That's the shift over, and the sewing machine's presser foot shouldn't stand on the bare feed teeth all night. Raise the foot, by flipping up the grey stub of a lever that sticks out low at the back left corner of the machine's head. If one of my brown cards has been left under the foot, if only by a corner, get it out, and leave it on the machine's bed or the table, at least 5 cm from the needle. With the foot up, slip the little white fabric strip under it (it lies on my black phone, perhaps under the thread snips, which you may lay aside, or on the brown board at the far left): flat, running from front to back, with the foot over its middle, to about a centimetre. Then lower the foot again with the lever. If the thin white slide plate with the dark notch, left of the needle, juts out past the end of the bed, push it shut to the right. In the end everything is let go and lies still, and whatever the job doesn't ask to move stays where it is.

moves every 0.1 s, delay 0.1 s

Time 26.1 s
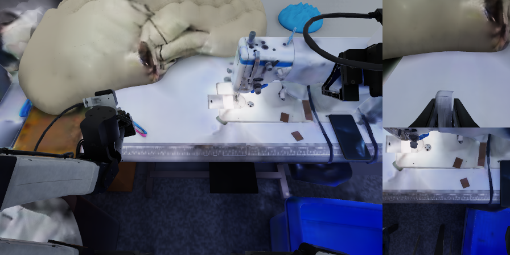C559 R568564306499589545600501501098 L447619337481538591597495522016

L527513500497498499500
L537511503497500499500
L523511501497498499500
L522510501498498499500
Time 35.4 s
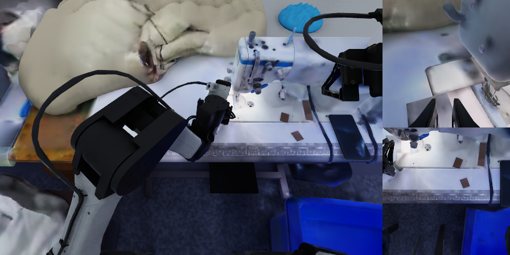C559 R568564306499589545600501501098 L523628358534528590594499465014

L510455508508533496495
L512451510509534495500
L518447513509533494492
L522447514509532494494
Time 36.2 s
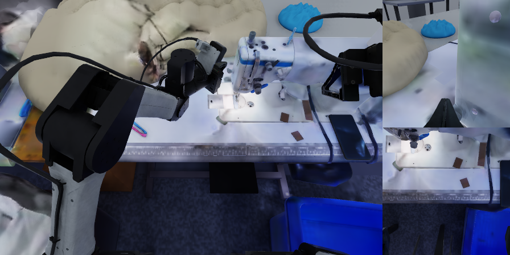C559 R568564306499589545600501501098 L527607371573513567568500426000

L513506498499504501500
L513502499499503500500
L513500499500503500500
L512501497499503500500
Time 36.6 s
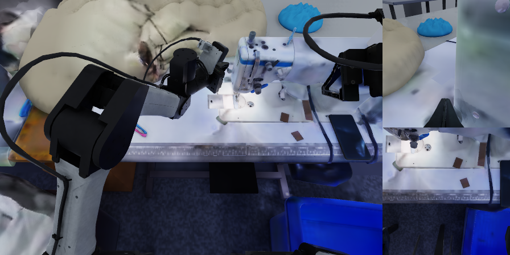C559 R568564306499589545600501501098 L528609372574514566566500425000

L511502495499503500500
L510502493499503500500
L510502493499503500500
L510502493499503500500
L510502493499503500500
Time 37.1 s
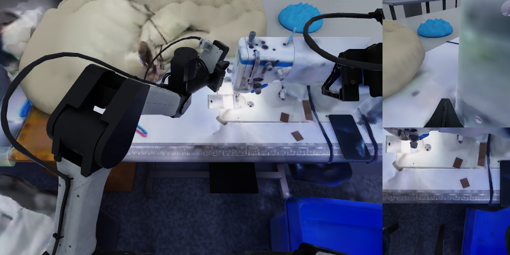C559 R568564306499589545600501501098 L529609373574514566566500425000

L508502494
L505501496
hold
hold
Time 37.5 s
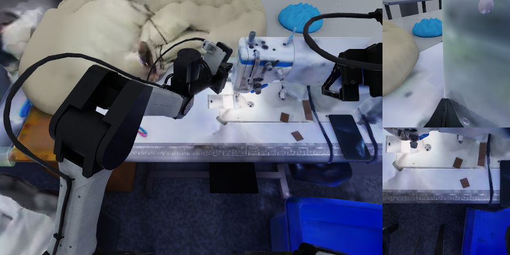C559 R568564306499589545600501501098 L531609371576514564564500424000

hold
L500506500
L500512500
L500519500
L500523500
L500529499
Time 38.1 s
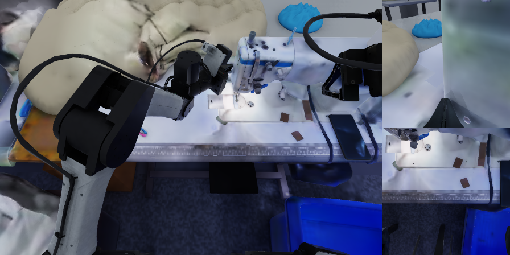C559 R568564306499589545600501501098 L532611372576512564564501423000

L499534498497500502500
L499535497497500502500
L499531497
L499522497
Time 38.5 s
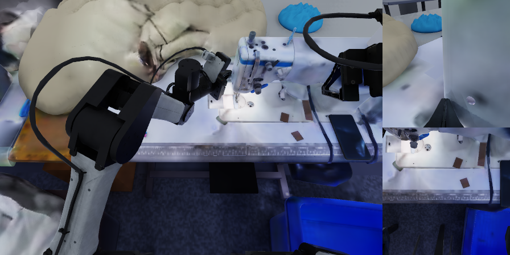C559 R568564306499589545600501501098 L532618372576513564564500423000

L498517497
L498515497
L498515497
L490508493
L482500489
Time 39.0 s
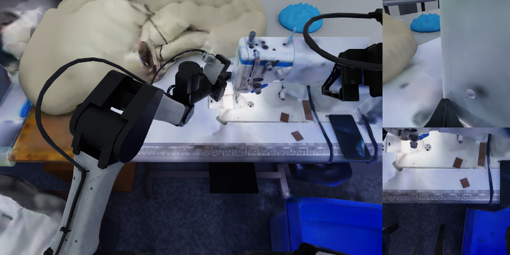C559 R568564306499589545600501501098 L532619372576512564564501423000

L469506485497499501500
L461510484
L455512487
L455505490501500502500
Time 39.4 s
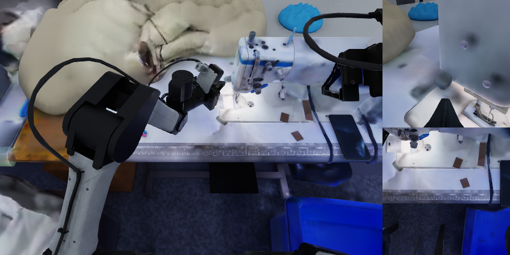C559 R568564306499589545600501501098 L525625366576517562564498423000

L460504490501501503500
L467499490502502503500
L479495492499505507500
L487495493496506512500
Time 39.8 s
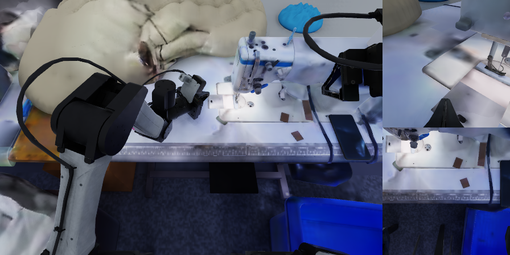C559 R568564306499589545600501501098 L513636362576527560563495423000

L493485496500505509500
L495484500502505509500
L496486502501505510500
L496488502500505510500
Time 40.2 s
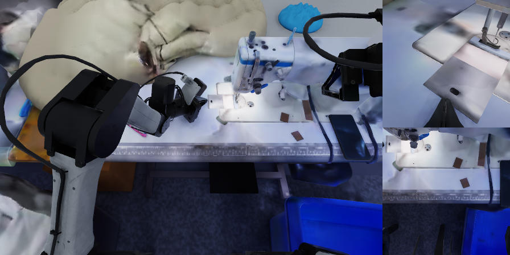C559 R568564306499589545600501501098 L513639360575539553559495419000

L495491502502503507500
L495493502503502505500
L495497501502501503500
L495499501501500503500
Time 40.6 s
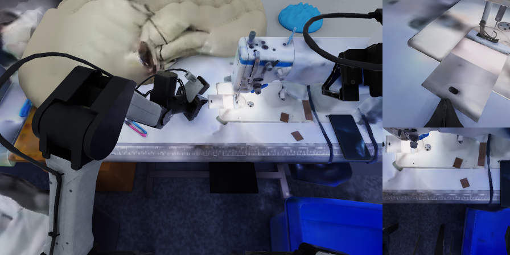C559 R568564306499589545600501501098 L513639360575545549556498417000

L495502501
L494501502
L493501502
L493501502
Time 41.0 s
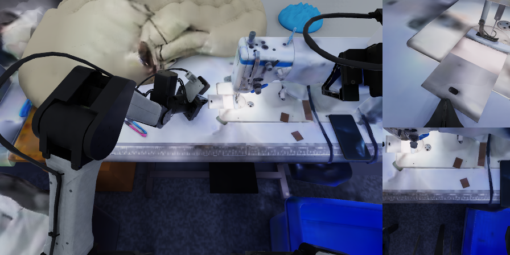C559 R568564306499589545600501501098 L513639360575546548555499416000

L493501502
L493501502
L493501502
L494501501
L495501501
L496501501
L496501501
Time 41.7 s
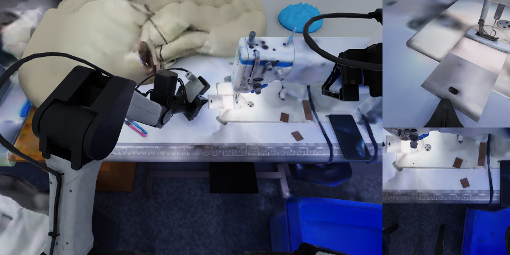C559 R568564306499589545600501501098 L513639360575546548554500416000

L496500501
L496500501
L497500500
L497500501
L497500501
L497500500
L497501500
L498501500
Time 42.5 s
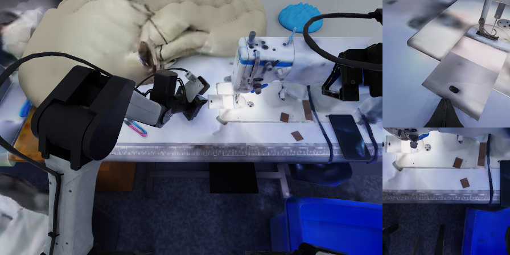C559 R568564306499589545600501501098 L513639360574546548555499416000

L498501500
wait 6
L507502499
L513503499
L520503498
L524503499
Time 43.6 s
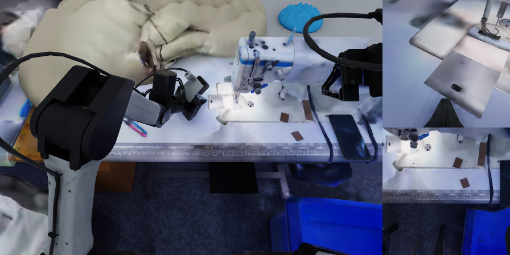C559 R568564306499589545600501501098 L512639360574546549556500417000

L524503499
L528503497
L529503496498503499500
L530503496498504499500
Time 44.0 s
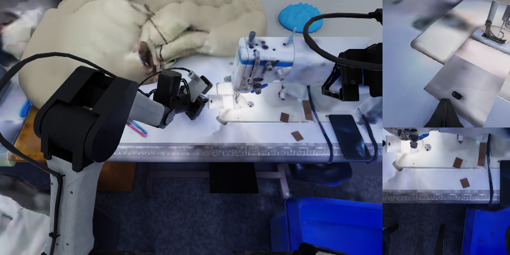C559 R568564306499589545600501501098 L514639361571548552559502419000

L528503496499504498500
L528503495499505497500
L529503495499505497500
L530503494499505497500
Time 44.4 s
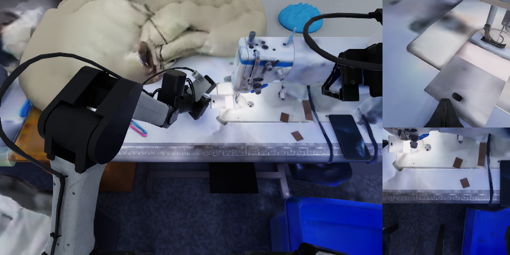C559 R568564306499589545600501501098 L516639361569549553560502420000

L531503494499505497500
L530503493499506497500
L527503494499506497500
L525503493498506497500
